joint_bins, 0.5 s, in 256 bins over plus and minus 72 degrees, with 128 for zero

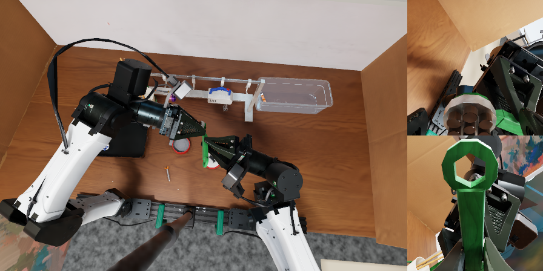R joints 21 41 29 40 -55 -37, 170 -44 405, 22 94 25, 43 -32 84, 13. L joints -25 78 87 -55 63 -16, 209 -16 398, -8 -94 -32, -56 -22 80, 68. Camera 17 -44 871, 34 2 -94, 10 -100 1

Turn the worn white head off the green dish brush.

128 128 128 128 128 128 0 128 128 128 128 128 128 76
